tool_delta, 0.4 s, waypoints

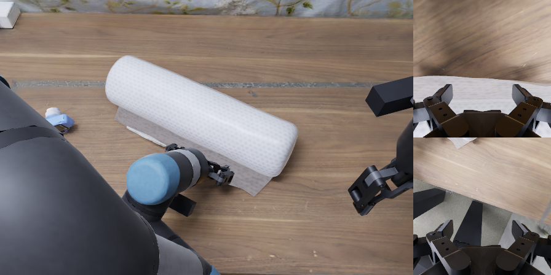R 248 492 214, -1 100 -3, 95 2 30, 85. L 2 777 427, 31 78 54, -87 1 49, 85. Camera 790, 0 85 53, 100 0 0

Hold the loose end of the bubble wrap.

R499500500500500487500 L515483493500501500499
